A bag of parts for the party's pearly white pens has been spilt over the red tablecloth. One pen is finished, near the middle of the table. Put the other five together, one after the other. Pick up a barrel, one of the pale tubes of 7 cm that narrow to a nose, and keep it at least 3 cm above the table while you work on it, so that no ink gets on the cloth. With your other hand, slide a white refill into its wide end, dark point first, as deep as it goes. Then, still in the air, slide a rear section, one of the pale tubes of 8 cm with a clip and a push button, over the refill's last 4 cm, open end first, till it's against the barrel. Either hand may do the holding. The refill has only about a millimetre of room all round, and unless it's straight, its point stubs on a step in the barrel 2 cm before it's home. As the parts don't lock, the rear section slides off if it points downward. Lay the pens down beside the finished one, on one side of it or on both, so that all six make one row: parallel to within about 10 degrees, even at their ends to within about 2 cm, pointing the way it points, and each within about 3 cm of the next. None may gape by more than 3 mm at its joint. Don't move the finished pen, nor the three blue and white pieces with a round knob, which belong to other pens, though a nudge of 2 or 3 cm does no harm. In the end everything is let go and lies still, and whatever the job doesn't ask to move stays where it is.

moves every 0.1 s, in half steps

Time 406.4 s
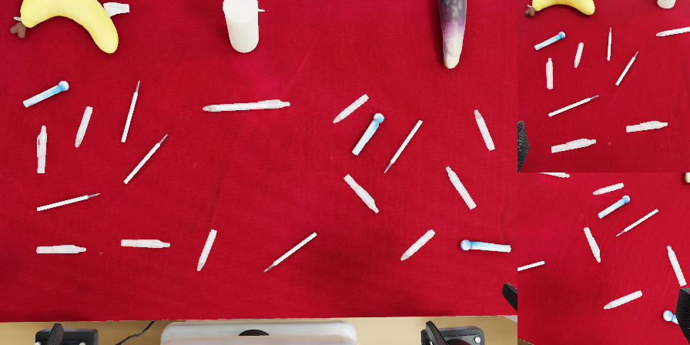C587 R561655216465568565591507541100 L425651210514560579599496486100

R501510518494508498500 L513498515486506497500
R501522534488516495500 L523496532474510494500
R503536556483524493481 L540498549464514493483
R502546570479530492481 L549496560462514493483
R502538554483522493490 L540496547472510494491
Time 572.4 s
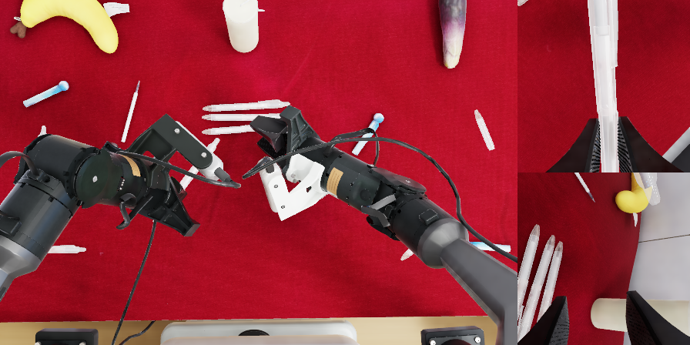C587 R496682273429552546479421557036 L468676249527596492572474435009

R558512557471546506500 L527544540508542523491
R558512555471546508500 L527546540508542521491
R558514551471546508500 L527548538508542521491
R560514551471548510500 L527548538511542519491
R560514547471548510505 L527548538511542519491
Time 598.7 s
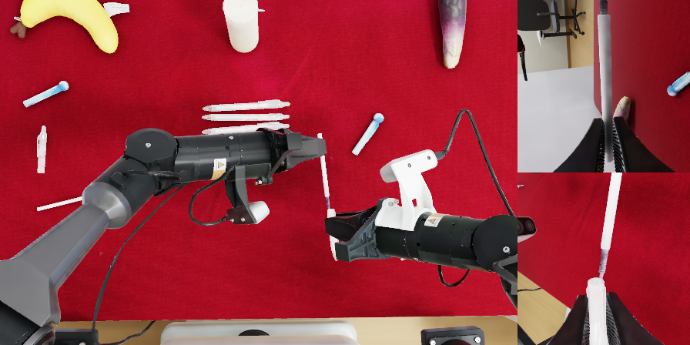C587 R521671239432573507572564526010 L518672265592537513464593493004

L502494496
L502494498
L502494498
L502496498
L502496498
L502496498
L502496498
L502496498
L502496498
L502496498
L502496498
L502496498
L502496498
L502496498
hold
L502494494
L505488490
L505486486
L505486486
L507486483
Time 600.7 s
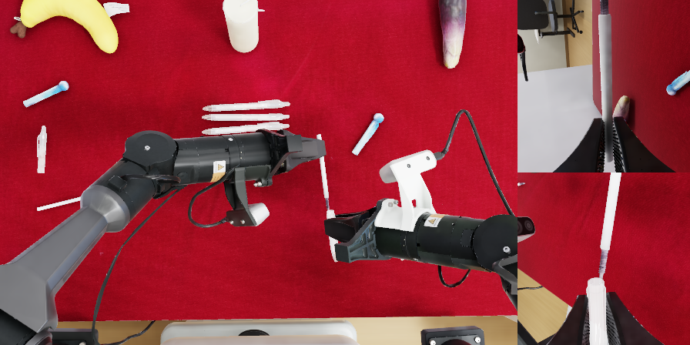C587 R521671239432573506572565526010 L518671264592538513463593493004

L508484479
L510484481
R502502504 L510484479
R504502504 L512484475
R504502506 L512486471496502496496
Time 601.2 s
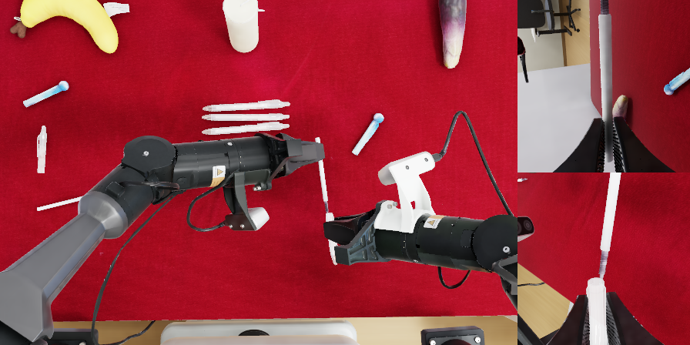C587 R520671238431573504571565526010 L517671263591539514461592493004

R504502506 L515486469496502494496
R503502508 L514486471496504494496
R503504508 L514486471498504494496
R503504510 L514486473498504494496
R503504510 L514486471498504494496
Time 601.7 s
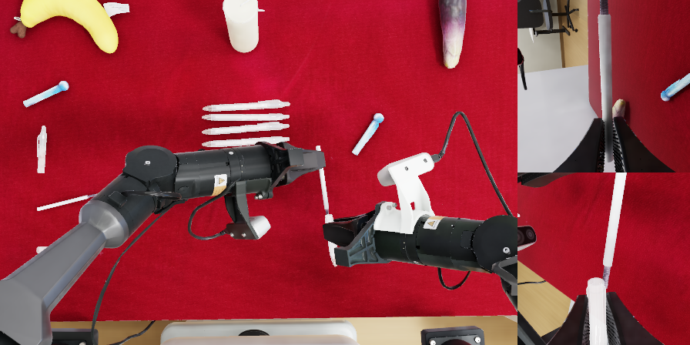C587 R520670237431573503571566526010 L517672260591540515461592493004

R505504510 L514484473502504494496
R503504510 L514482473506504495496
R503504510 L514480475512504495496
R503504510 L514480475516502495496
R503504508 L512480477518502497496
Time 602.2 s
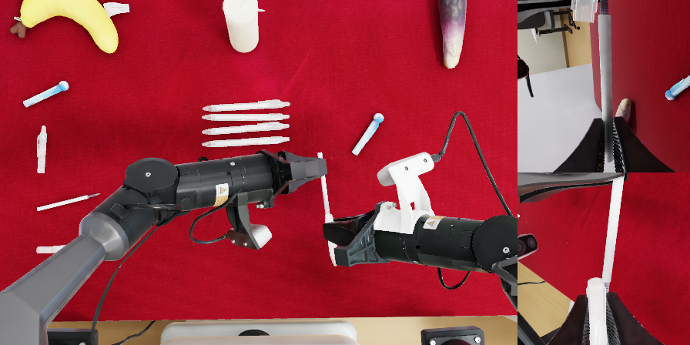C587 R520670238431573504571566526010 L518671258590539517460592500004

R503504508 L512480477520502498496
R503504508 L510482479520502498496
R503504508 L508484479520500500496
R503504508 L510486475518502499496
R503504508 L510488473516504499496
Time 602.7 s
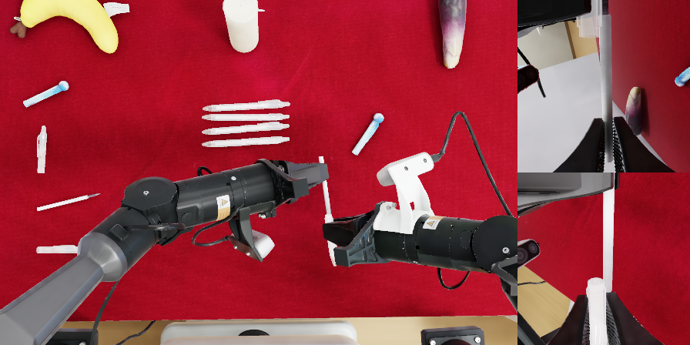C587 R520670238431573504571566526010 L518669257589538524459591509004

R505504508 L513492469512506499496
R505504508 L515496463508508499496
R505504508 L515498459504508498496
R505504510 L518500455502510498496
R505502512 L518500457502510498496
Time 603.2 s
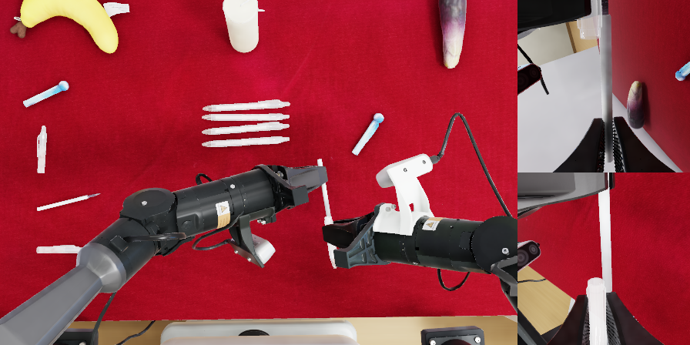C587 R520671237431573503571566526010 L518668256588538528458590511004

R505502514 L520500455502512498496
R505502516504506498491 L520500449502512498496
R505502516504506498491 L520500451502512498496
R505500518504506498491 L522500450502514498496
R504500520504506498491 L524500446504514496496
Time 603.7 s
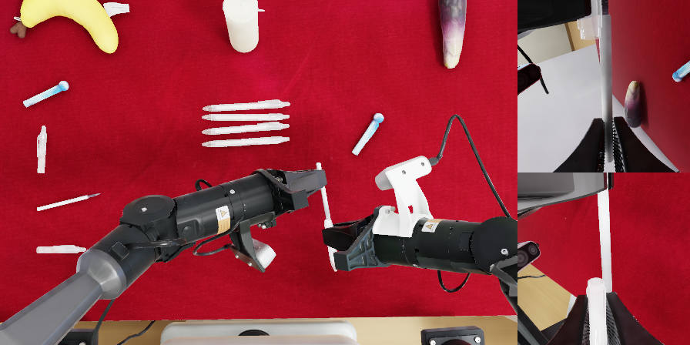C587 R520671236432573501570566527010 L517669254588538529458590510004

R504500522506508498491 L524500448504516496496
R504498524506508498491 L524500446504516498496
R504498526506508500491 L525500444502516498496
R504496526506508500491 L524498446502516498496
R504496528508508501491 L524498448502518496496
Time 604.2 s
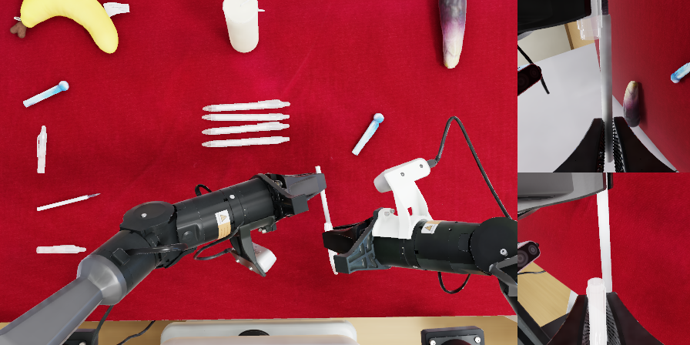C587 R520671235432573499570566527010 L517669253587538530458590510004

R504496530508510499491 L526498450504518496496
R504496530508510499491 L526498450504518496496
R504496530508510501491 L526498450504518496496
R504496530508510501491 L524498450502518496496
R504496530508510501491 L524498450502518496496
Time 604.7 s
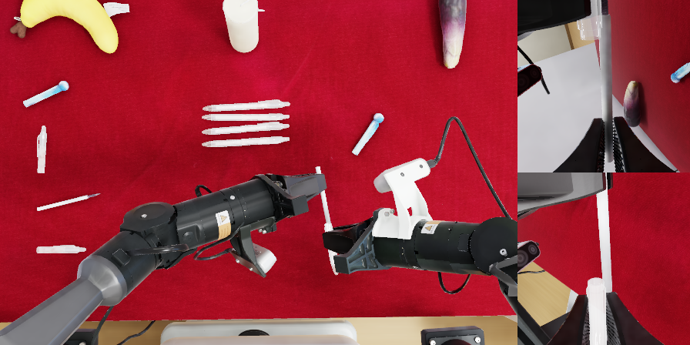C587 R520671234432573499570566527010 L517669253587538530457590510004

R504496530508510501491 L524498450502518496496
R503496532508510501491 L523504468492518495496
R503496532508510501491 L521510488484520495496
R503496532508510501491 L520514506476520494496
R504496530508510501491 L517516517472518494496
R502494524506508500491 L512518527470514494496
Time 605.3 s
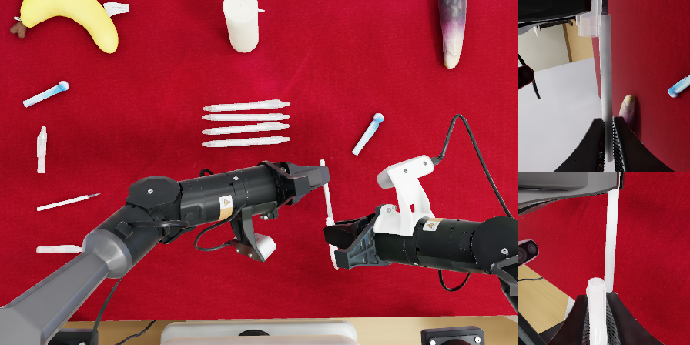C587 R521671237432573503571565526010 L519671256590539520460592502004

R501496518504504500491 L505520537468510493496
R499496510 L501510542478506496496
L494504546488504499496
R499502492 L490498549
R499504488 L487496557
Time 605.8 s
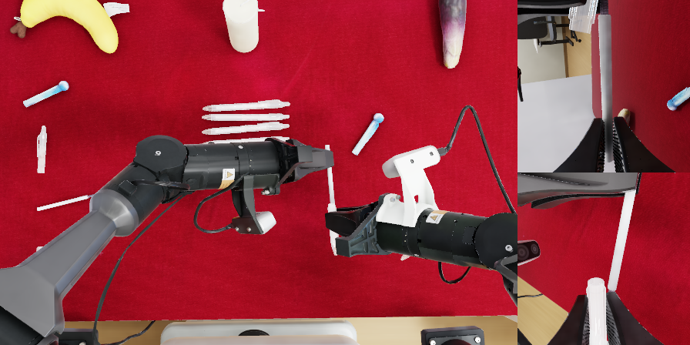C587 R521670241432573509572564525010 L521672261592539509462592494004

R499506486 L483488557
R499508484496496500491 L477480558500492500496
R499508484496496500491 L475480558500488498496
R499508484496496500491 L480484555498488498496
R501508484496496498491 L485488541498488498496
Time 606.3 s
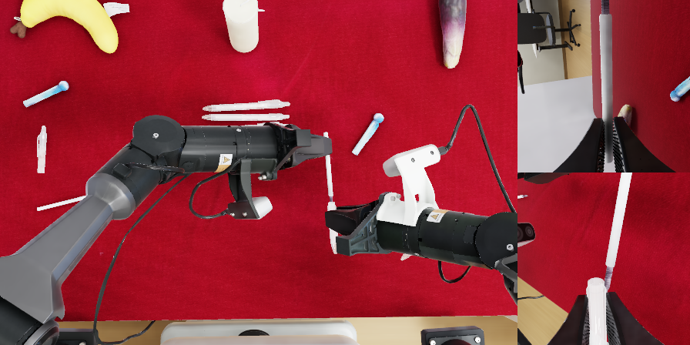C587 R521670242431572509572565525010 L520670265591540507460592495004

R501508484496496498491 L487492531498488498496
R501508486 L488494525498488496496
R501508488 L488496519500488496496
R501506490 L489496515500488498496
R500504494 L488494519500488498496
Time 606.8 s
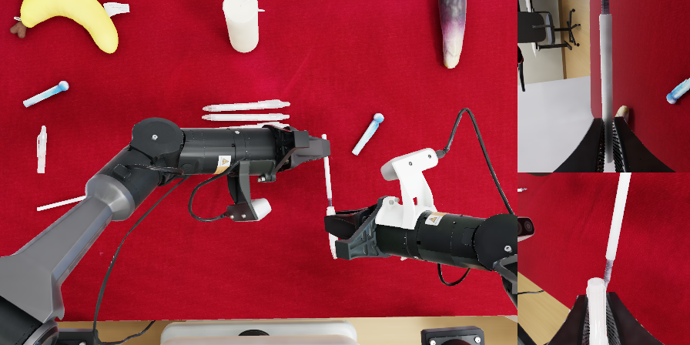C587 R521670240432573507572565526010 L519671264592540507461592494004

L490490521502490498496
L492490525502490498496
R502500504 L492490527502488498496
R502500504 L492490527502488498496
L490488527502488498496
L492490525502490498496
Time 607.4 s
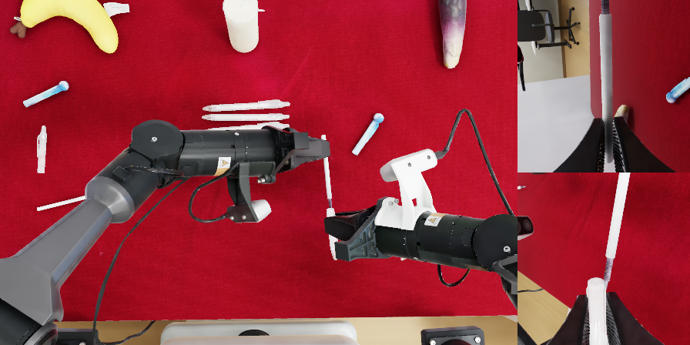C587 R521671239432573507572565526010 L519671265591540509461592493004

L492492521500492498496
L495492514
R499490510 L494514502
R495484512504504504491 L495532494503504508496
R495486512 L497532492503506508496
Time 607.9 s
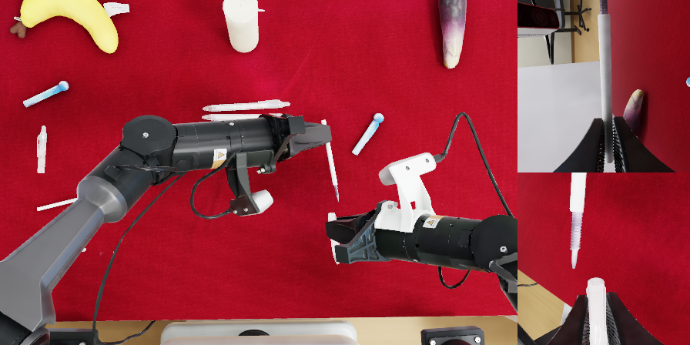C587 R521673238433574504573564525010 L519665268593535514466594491004

R495486512 L497530492501504508496
R497486512 L497526492500504506496
R497488508 L498518494
R498492506 L498510498
R500496502
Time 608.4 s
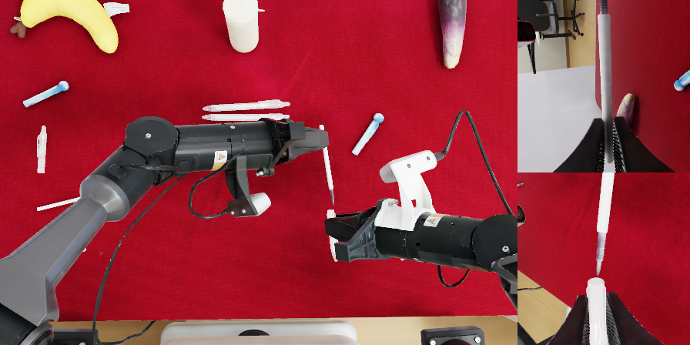C587 R521671239432573506572565525010 L518669267592538512463593493004

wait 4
L496502500
L492506497498502500496
L495504494
L499502492
L500500494
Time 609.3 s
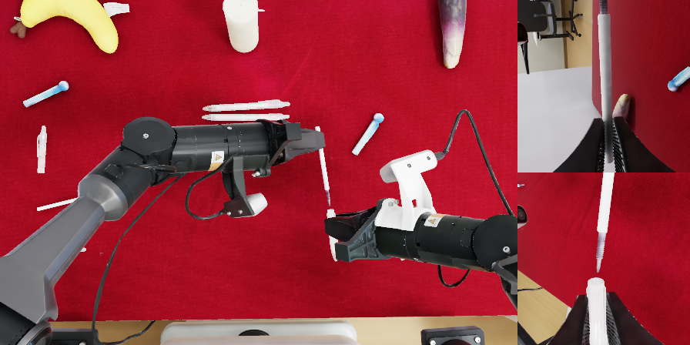C587 R521671239432573506572565525010 L517670267592538511462592492004

L502496494
L502494496
L502494496
L502494496
L502494498
L502494498
